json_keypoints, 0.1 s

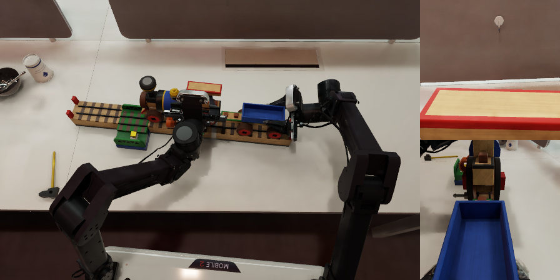R 473 -132 136, 4 96 -26, 100 -4 0, 52. L 481 78 210, 100 -4 -1, -4 -100 1, 63. Camera 15 5 878, 43 4 -90, 8 -100 0
{"right": {"points": [468.5, -247.9, 167.0, 437.3, -130.7, 135.6, 508.9, -133.5, 135.9]}, "left": {"points": [360.8, 82.3, 210.7, 479.2, 36.5, 210.3, 482.2, 119.5, 209.5]}}

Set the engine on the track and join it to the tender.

{"right": {"points": [468.6, -247.9, 167.2, 458.0, -131.5, 135.8, 488.3, -132.7, 135.9]}, "left": {"points": [359.8, 79.8, 212.0, 479.0, 54.3, 211.8, 480.5, 96.6, 211.4]}}
